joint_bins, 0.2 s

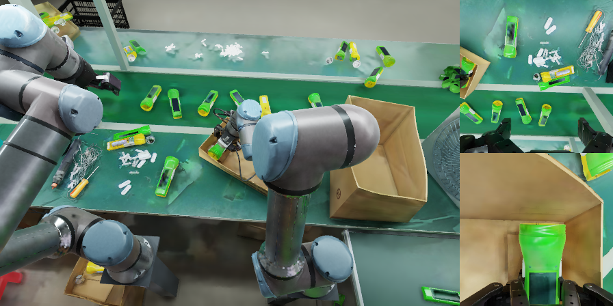R joints 104 -70 123 -159 -74 48, 481 30 43, 20 33 -93, 48 79 38, 40. L joints 73 -126 112 -102 -82 -16, 372 370 420, 46 1 -89, -3 100 0, 88. Camera -176 -35 936, 57 3 -82, 7 -100 1

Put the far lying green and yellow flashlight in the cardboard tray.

128 130 128 127 128 128 0 128 128 128 128 128 128 255
